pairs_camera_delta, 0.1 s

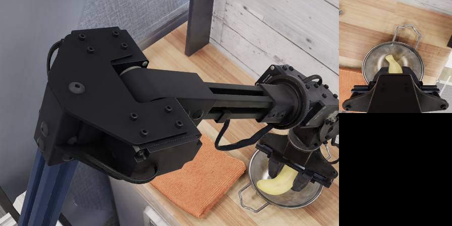R 152 79 631, 0 55 84, 83 47 -30, 21. Camera 605, 0 -55 -84

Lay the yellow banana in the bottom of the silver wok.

position x=+2 y=+1 z=+3 rotation rx=+0.2 ry=+0.4 rz=+0.0 grip=-21
